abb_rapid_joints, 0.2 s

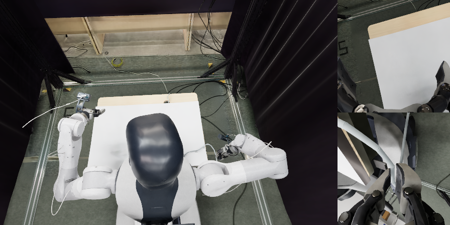R joints 57 -13 -110 -94 35 -16 46, 223 -401 -14, -5 50 -86, -11 -86 -49, 6. L joints 91 -49 -111 -125 36 -4 -74, 460 361 305, 80 -17 -58, -24 -97 -4, 126. Camera -166 -39 1319, 49 -3 -87, -5 -100 1
T_ROB_R: MoveAbsJ [56.8,-12.8,-110.2,-94.3,34.9,-15.8,46.0], vmax, fine, tool0;
T_ROB_R: g_MoveTo 5.7;
T_ROB_L: MoveAbsJ [90.7,-49.4,-110.9,-124.6,36.3,-3.6,-74.0], vmax, fine, tool0;
T_ROB_L: g_MoveTo 126.2;

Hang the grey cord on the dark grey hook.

T_ROB_R: MoveAbsJ [56.6,-12.2,-110.3,-94.0,36.1,-15.1,46.4], vmax, fine, tool0;
T_ROB_R: g_MoveTo 0.0;
